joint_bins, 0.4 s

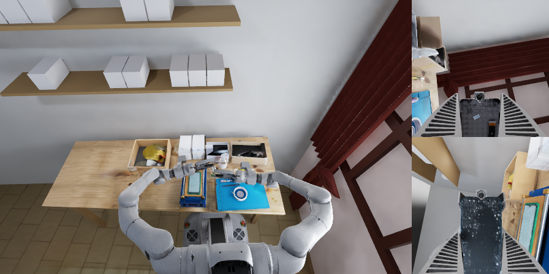R joints -10 -58 -112 -83 129 -33 56, 492 6 259, 13 99 2, 18 0 -98, 70. L joints 14 54 103 -69 -130 39 -58, 562 34 271, 24 -97 5, -18 1 98, 69. Camera -95 68 1306, 64 0 -76, -1 -100 -1

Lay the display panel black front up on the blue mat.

128 128 128 128 127 127 129 130 128 128 128 128 128 128 129 196
